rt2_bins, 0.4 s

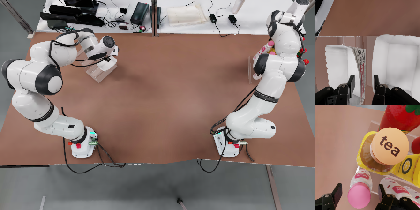R 677 -905 225, 2 -20 -98, -99 -17 1, 68. L 580 420 188, 36 43 -83, -54 -63 -56, 34. Camera -205 0 1213, 35 -1 -94, 0 -100 1

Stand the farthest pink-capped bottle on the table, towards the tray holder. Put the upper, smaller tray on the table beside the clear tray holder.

0 128 128 127 128 129 129 173 129 128 127 127 127 129 234
